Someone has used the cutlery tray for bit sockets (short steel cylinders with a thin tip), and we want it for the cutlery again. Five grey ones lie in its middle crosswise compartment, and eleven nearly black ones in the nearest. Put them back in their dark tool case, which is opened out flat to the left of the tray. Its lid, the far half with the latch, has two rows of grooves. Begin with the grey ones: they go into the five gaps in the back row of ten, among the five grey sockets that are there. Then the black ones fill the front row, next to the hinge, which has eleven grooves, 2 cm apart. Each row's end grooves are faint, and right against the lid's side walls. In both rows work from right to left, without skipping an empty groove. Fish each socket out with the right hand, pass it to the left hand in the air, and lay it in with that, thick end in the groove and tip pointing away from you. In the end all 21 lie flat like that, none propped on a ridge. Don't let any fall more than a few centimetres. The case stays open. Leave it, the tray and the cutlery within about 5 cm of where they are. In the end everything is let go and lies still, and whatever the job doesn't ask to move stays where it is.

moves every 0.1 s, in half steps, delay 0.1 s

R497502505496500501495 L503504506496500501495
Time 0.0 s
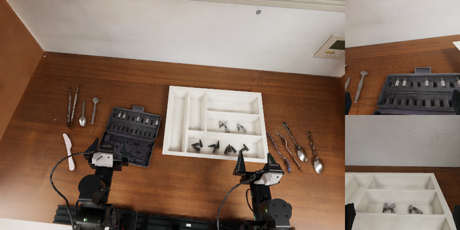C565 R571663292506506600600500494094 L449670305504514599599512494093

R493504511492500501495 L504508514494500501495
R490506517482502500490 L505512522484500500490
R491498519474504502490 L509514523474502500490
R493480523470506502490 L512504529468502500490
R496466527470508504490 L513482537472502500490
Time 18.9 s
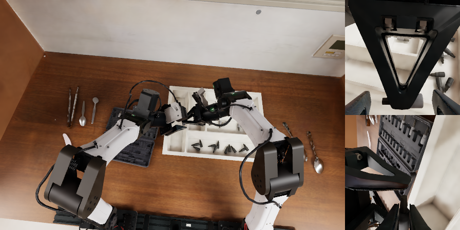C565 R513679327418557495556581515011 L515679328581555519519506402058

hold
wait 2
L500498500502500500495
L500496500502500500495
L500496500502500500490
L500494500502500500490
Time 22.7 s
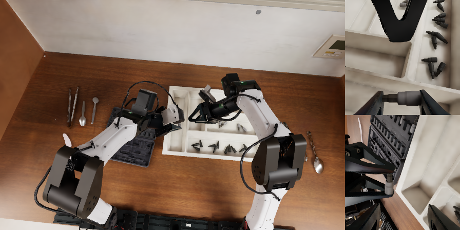C565 R523676327424564487560576523046 L510682325576563513515503401034

R575522516539456475500 L461520542513512533500
R577522514539456473500 L459524540511512535500
R576524512535456473500 L457524540511512537500
R576524510532456471500 L457524540509512537500
R578524508530456472500 L455526540509512537500
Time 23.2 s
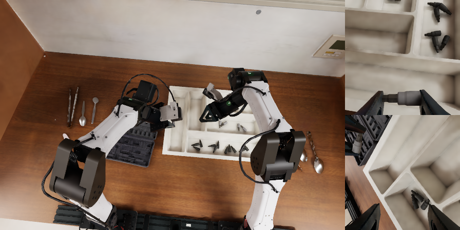C565 R535679329439578483561559553047 L504684328563577508506505400034

R580524507528456472500 L453528541509512537500
R580524507528456470500 L453528539507512537500
R579526505526458470500 L453528537507512537500
R579524505526458470500 L453528537507512537500
R579524505524458470500 L451530537505512540500
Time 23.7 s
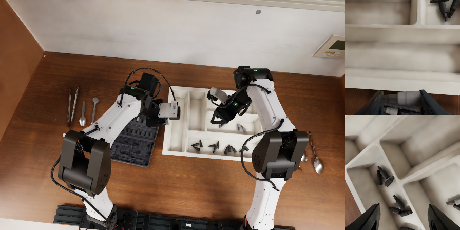C565 R547683331458589484552538576047 L497687332546588505497507400034

R581522501524458468500 L450530535503512540500
R580522495522458469500 L450532535503512540500
R582518493522458469500 L450532533503512540500
R582504495526458468500 L452532531503512540500
R580498495526458468500 L455532528501512538500
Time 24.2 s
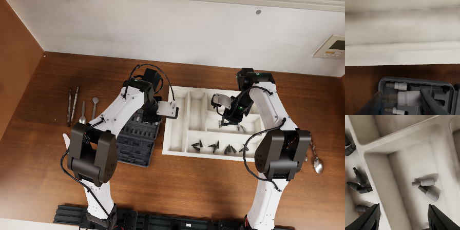C565 R559691333477597490536518592047 L490690336527596503488506401034

R580496493526458468500 L457532528501512536500
R575502490522460469500 L461530525500510532500
R571502486518464471500 L466528521502510530500
R555496487513472478500 L474522516501508524500
R546494486510478483500 L480522513500508518500
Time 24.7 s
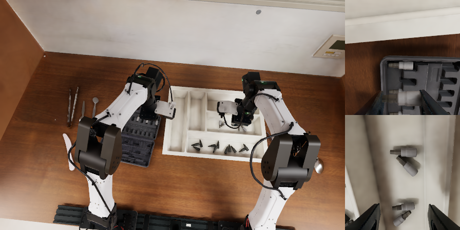C565 R570695335494600502514498599047 L484694339510599502483504402034

R541494488508484487500 L484522512500506514500
R539494487507488489500 L485524512497506510500
R537494487505490489500 L485524510497504510500
R531490488505494491500 L487522510499504508500
R527490488505496493500 L487520510499502508500
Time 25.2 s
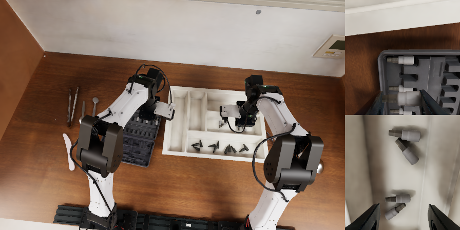C565 R574698335498600506505494600047 L482696340506600502481503402034

R525492489503498495500 L489522510499502508500
R525494489 L489524510499502508500
R523494489 L489526508497502506500
R520494485 L489524506497502506500
R518492483 L489524506497502506500
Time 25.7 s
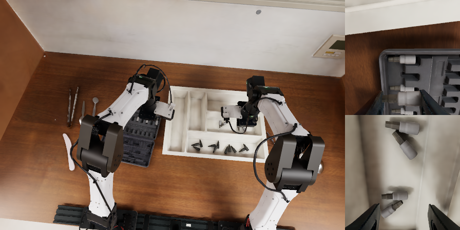C565 R576699336499600507503493600047 L482696340505600503480504402034

R516490486 L489522506497502506500
R516490488 L489522506497502506500
R516490488 L493516505499502506500
R513488490 L495506505
R507486495 L497498506
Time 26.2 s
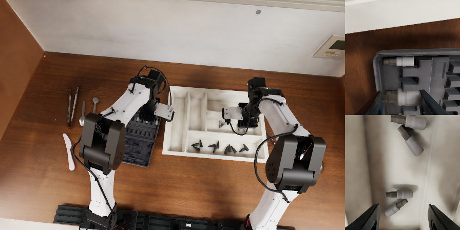C565 R577699334500600506504494600047 L481700340503600500479501402034

R504490497 L499496504
R502498498 L501496504
R502504498 L503496504
hold
hold
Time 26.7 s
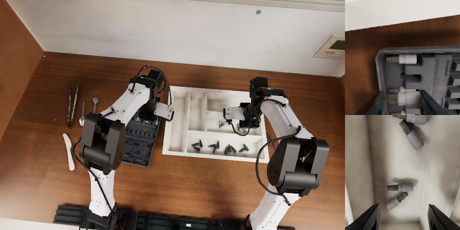C565 R578697334501600508503492600047 L481699341502600502479502402034

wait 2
R500510500496502501500 L498506500
R500516500492504501500 L494512501498498502500
R502530502482508500500 L494516501
R505542503474510502500 L490522501497498505500
R505540509480510501500 L492516501
R503540508486508502500 L492516501
R501532508490508501500 L494514503
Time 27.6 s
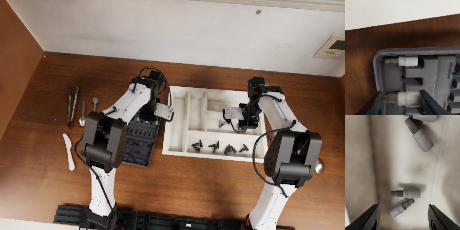C565 R579701333500600497506503600047 L481702341500600500479501402034

R501530508490506501500 L494514501498498502500
R501534504490506501500 L494516497
R499532504492504501500 L494516497
R499528504494504501500 L494514497
R499528506494504501500 L494512499496498503500
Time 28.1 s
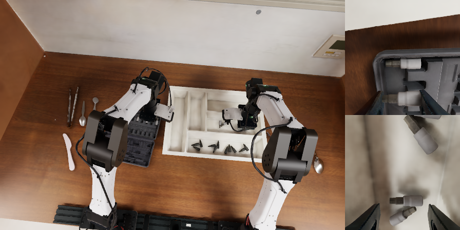C565 R579705333500600494507506600047 L481703341500600501479501402034

R499528506494504501500 L493514495
R499528506494504501500 L493514495
R499524508496504501500 L494510497
R499520508 L493506495
R499518508 L493506495
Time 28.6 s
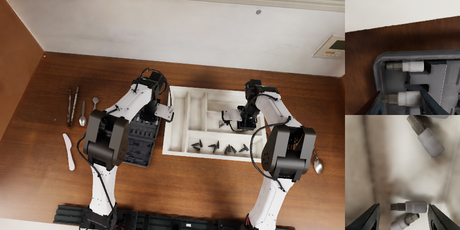C565 R579707332500600492507508599047 L481705342499600500479500402034

R499518506 L493506495
R499518506 L493506495
R499518506 L493506495
R499514506 L495506495
R499506506 L495506495
R499500506 L495506497
L497504496
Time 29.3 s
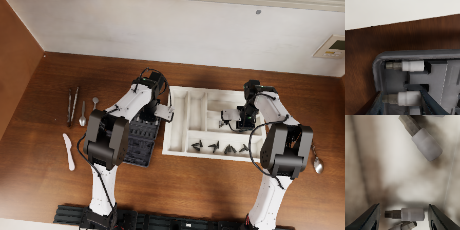C565 R579709333500600490509510599047 L480705342499600500479500402034

L497504496
L499502496
L499502496
L499502496
L499502496
L499502496
L499502496
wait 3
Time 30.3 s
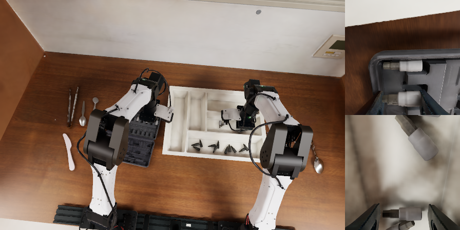C565 R579709333500600491509509599047 L480706341499600499479499402034

hold
R500500498498500500495 L500498500500500500514
R500500498498500500495
R500500498498498500490 L500498502500500500496
R499500496498498500490 L502498502500500500490
R500500498500500500490 L500498502502500500495
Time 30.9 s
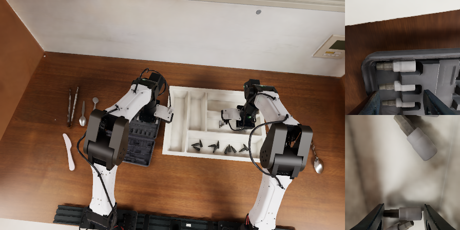C565 R579709334500600491509509599036 L480706341499600498479498402039

R500500498500500500490 L503498504
R500500498500500500495
R500500498500500500495
R500500498500500500495
R500500498500500500505
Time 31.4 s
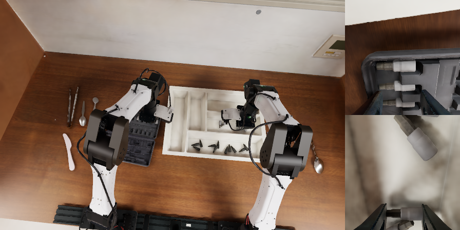C565 R579709334500600490509510599034 L480706341499600499480498402036

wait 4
R500488502502500500500 L500488502502500498500
R501474506506500499500 L501476506506500497500
R501442510514500498500 L505454505509498495500
R500410512522500497500 L509432507513496490500
R491388511524504501500 L516426502516484482500
R483384506521508503500 L524430497514474472500
R470416500510520513500 L528446486510466466500
R458440504505530522500 L530458484507462463500
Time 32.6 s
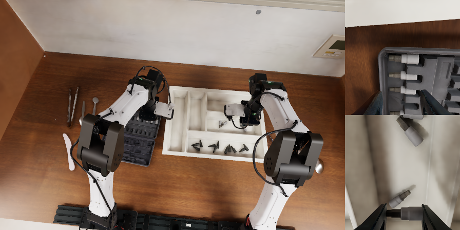C565 R579696334500600498511502599034 L481698341505600506487507401036

R445450510504538528500 L530460482505460461500
R437452511502542532500 L530458482505460459500
R433454511498544533500 L532456482505458459500
R431458509496544533500 L532456480503458459500
R431462509492544533500 L532458480503460459500
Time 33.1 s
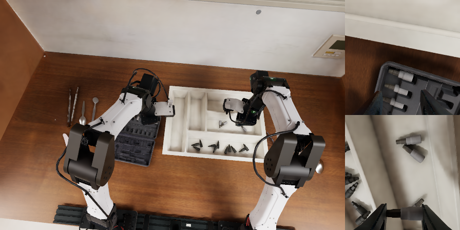C565 R572691332485599495533510594034 L486695338523596515514512402036

R430468507488544534500 L534460479502460457500
R430472507486544532500 L534460479502460457500
R430478507482544533500 L533460477501460460500
R430482503478544533500 L533462475501460460500
R432482505478544531500 L533462477501460460500
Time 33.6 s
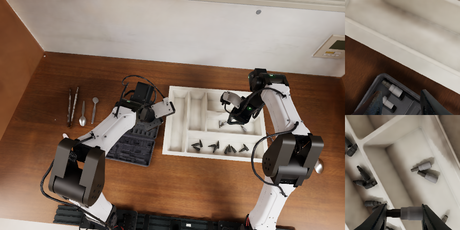C565 R562687331468594492554525580034 L491692336539588528542511410036

R432480505476542532500 L537464473499462460500
R432478503474542532500 L539466473499464460500
R432478503472540530500 L537468473499464460500
R432478503470540530500 L535468473499464460500
R432478505470538528500 L533470473499462462500
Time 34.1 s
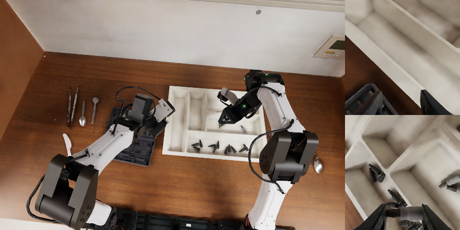C565 R552685330452587487567546559034 L496688333550575543564502423036

R432478505468538529500 L529470476497462462500
R434478505467538527500 L525472478497460464500
R434478503465538527500 L522474483499458464500
R436478503463536527500 L522476483499458466500
R436478501461534527500 L520478483499456466500
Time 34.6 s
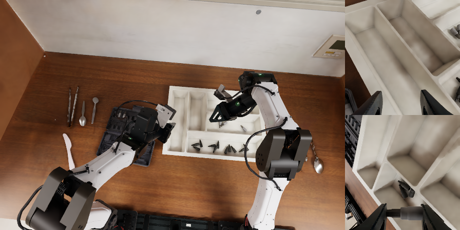C565 R543683330438576483570564531034 L503684328555561557578487439036

R436480501459534526500 L518476487499456466500
R436478501459532526500 L515476488499456466500
R436476501457532524500 L513476490501454466500
R437480500457532524500 L513476490503454465500
R439480500455530524500 L511478492503454465500
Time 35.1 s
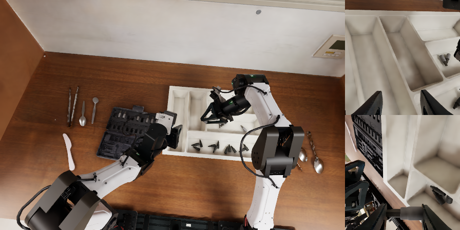C565 R533681328426564479565576500034 L509682324552548571585469458036

R439482498453528525500 L509484495501452466500
R441488496453526523500 L507494495498454470500
R445490495454524520500 L503502495498456474500
R457490496464518517500 L496502501500466482500
R463494495470514514500 L496502503498472486500
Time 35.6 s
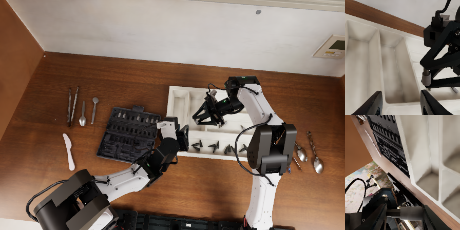C565 R524679328417551477555578471034 L514678322543535583584451477036

R467498496476512513500 L498500502499476490500
R467500494480510513500 L508496499501480490500
R471498496483508510500 L508490503503486490500
R471496496487506510500 L511486509505490491500
R471496496491504507500 L516484512505492493500
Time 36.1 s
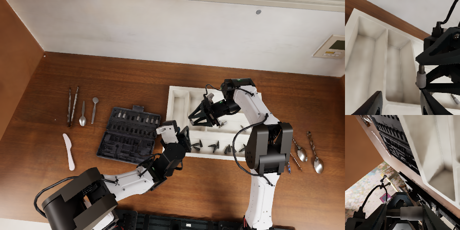C565 R521679328414545477550576459034 L514679321535534587583446488036

R471494492491502507500 L522488511503494495500
R475490493493502507500 L522482511503496495500
R481490496497502508500 L517478510505498495500
R486488498497502508500 L515480508506498497500
R487486496499502506500 L515482508
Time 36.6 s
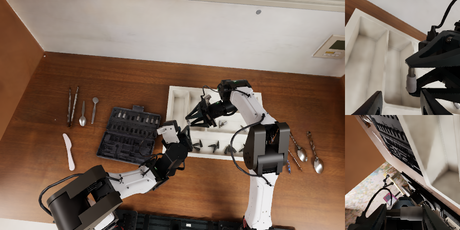C565 R518680327413544477549575455034 L515680322533534588583445490036

R488486498499500506500 L515482506
R487486496499500506500 L515480508
R490484499501500506500 L511484507
R494486499 L505492503
R496490501
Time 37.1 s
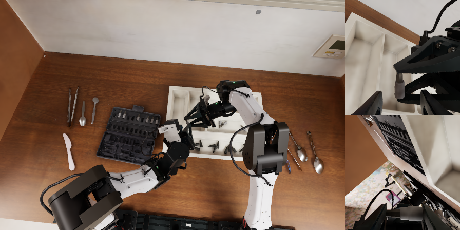C565 R517680327412541477548575454034 L516678323533532589582444490036

R498492500
R500494500
R500494500
R500494500
R500494500
R500494500
R500494500
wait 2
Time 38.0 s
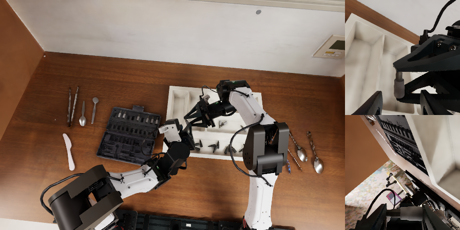C565 R516679327412541477547576455034 L517677323532531589582444490036

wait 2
L501502506498502500500
L500504512496504503500
L500506518492504503500
L501510520492506503500
L498506518494504501500
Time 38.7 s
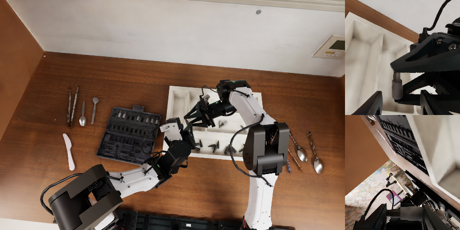C565 R516679327412541477547576455034 L518677324533533588583445489036

L498510516
L500510516
L498510514
L498506512
L498504512
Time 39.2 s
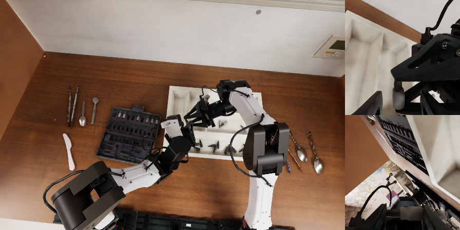C565 R516679327412541477547576455034 L518678326534535587583446489036

L498504514
L498506512
L495504511
L495502509
L495498509
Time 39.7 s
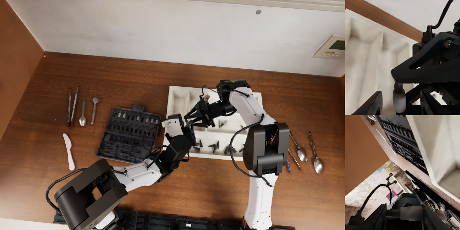C565 R516679327412541477547576455034 L519679327534536587584446489036

L495498509
L495498509
L497500506
hold
hold
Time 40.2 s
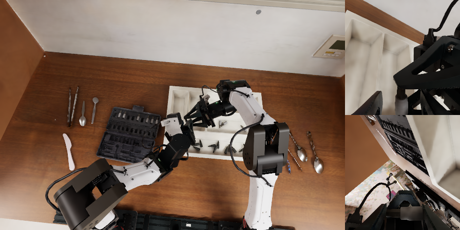C565 R516679327412541477547576455034 L518679328534535587583445490036

hold
hold
L500498500500500500495
L498498500500500500495
L498498500500500500490
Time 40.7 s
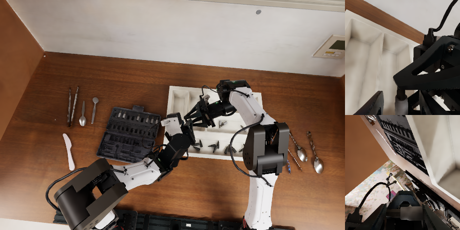C565 R516679327412541477547576455034 L518679328534535587583445489033

L498500500500500500490
L500500498500500500490
L500500498500500500490
L500500498500500500490
L500500498500500500492
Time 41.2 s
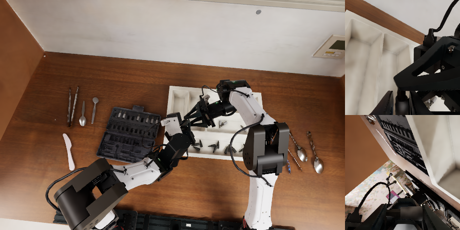C565 R516679327412541477547576455034 L518679328534535587583445489015

L500500498500500500494
L500500498500500500495
L500500498500500500495
L500500498500500500495
L500500498500500500505
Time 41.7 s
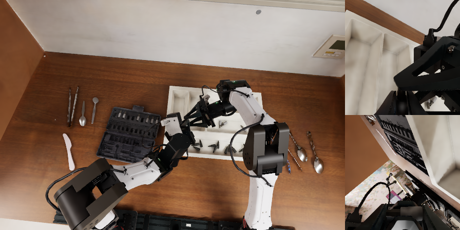C565 R516679327412541477547576455034 L518679328534535587583445489011

hold
hold
hold
R500500500500500500514
R500500500500500500510
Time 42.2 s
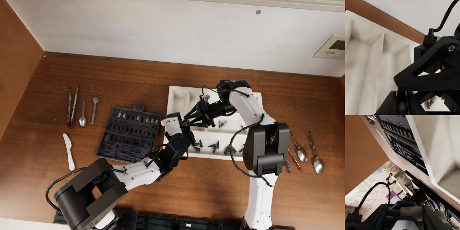C565 R516679327412541477547576455036 L518679328534535587583445489011

R500500502502500500505
hold
hold
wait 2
R515494504 L490504499
R527488506 L482508498
